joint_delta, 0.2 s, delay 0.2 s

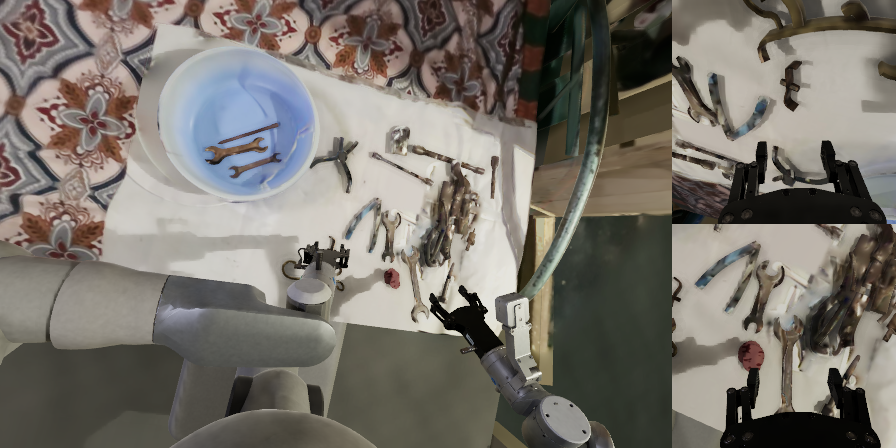R joints -49 28 22 -125 7 39 34, 261 -315 151, 54 26 -80, 43 -90 0, 64. L joints -40 19 93 -100 67 9 -70, 299 -48 94, 35 -20 -92, -12 96 -26, 49. Camera 309 72 713, 7 -19 -98, 24 -95 21

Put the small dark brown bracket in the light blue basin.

R500500500500500500500501 L475417535606448464492501
